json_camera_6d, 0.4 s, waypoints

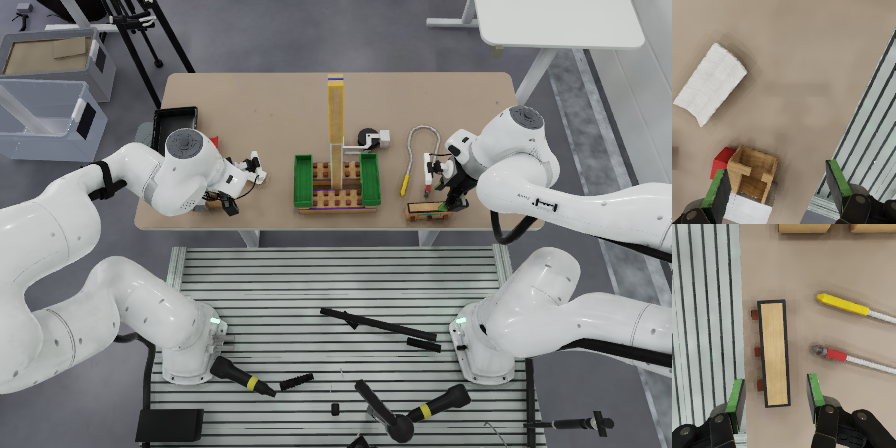R 286 -71 1065, -25 40 88, -5 -91 40, 54. L -294 -80 1094, 0 23 97, 36 91 -22, 82. Camera 1043, -1 -41 -91
{"right": {"position": [0.286, -0.071, 1.065], "rotation": [-0.966, -0.060, -0.250, -0.047, -0.914, 0.403], "gripper": 0.054}, "left": {"position": [-0.294, -0.080, 1.094], "rotation": [0.934, -0.349, 0.081, 0.358, 0.908, -0.218], "gripper": 0.082}}

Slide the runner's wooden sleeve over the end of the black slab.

{"right": {"position": [0.282, -0.068, 1.073], "rotation": [-0.967, -0.066, -0.247, -0.041, -0.913, 0.406], "gripper": 0.054}, "left": {"position": [-0.410, -0.094, 1.119], "rotation": [1.000, -0.013, 0.008, 0.015, 0.914, -0.406], "gripper": 0.082}}
